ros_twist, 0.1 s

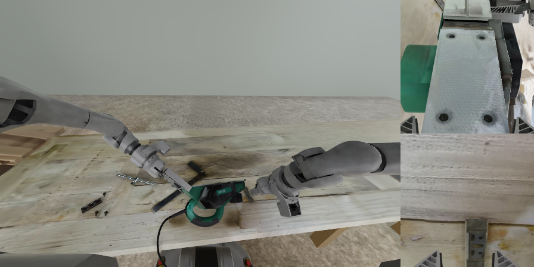R 259 -223 65, 43 7 -90, -16 99 0, 45. L 226 87 136, -35 -79 -50, -49 -30 82, 85. Base. Camera -118 27 611, 84 0 -54, 1 -100 1

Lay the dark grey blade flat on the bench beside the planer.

right_twist: {linear: {x: -0.033, y: 0.028, z: -0.029}, angular: {x: 0.00, y: 0.00, z: 0.00}}
right_gripper: {position: 0.045}
left_twist: {linear: {x: 0.000, y: 0.000, z: 0.000}, angular: {x: 0.00, y: 0.00, z: 0.00}}
left_gripper: {position: 0.060}
cmd_vel: {linear: {x: 0.000, y: 0.000}, angular: {z: 0.00}}
